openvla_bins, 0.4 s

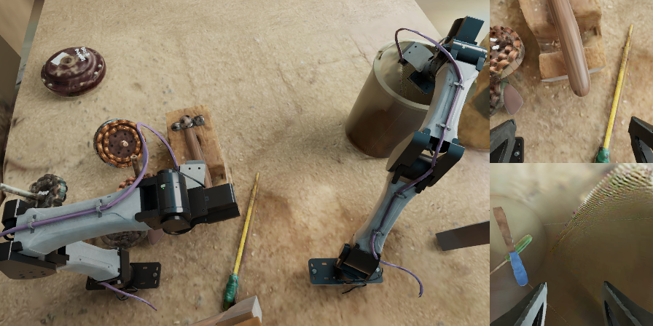R 523 -253 853, 24 -11 96, 68 -69 -25, 43. L -113 93 681, -2 1 100, 100 -3 2, 89. Camera 904, -1 -48 -88

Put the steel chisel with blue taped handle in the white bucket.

111 147 77 141 128 152 225 128 128 128 128 128 128 255
